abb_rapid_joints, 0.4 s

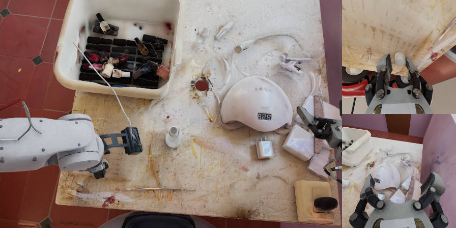R joints -107 -60 119 -128 -43 -15 50, 450 -335 197, 92 27 -29, 28 -96 -1, 126. L joints -3 -42 33 -120 12 2 -60, 295 194 19, 0 0 -100, -93 -36 0, 37. Camera 169 -5 853, 32 3 -95, 8 -100 0
T_ROB_R: MoveAbsJ [-107.2,-59.9,119.0,-128.1,-42.6,-15.5,49.6], vmax, fine, tool0;
T_ROB_R: g_MoveTo 126.2;
T_ROB_L: MoveAbsJ [-2.7,-42.4,33.0,-119.7,11.6,2.2,-59.9], vmax, fine, tool0;
T_ROB_L: g_MoveTo 37.3;

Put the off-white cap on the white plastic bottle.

T_ROB_L: MoveAbsJ [-2.7,-42.2,33.0,-120.1,11.6,2.7,-59.9], vmax, fine, tool0;
T_ROB_L: g_MoveTo 0.0;
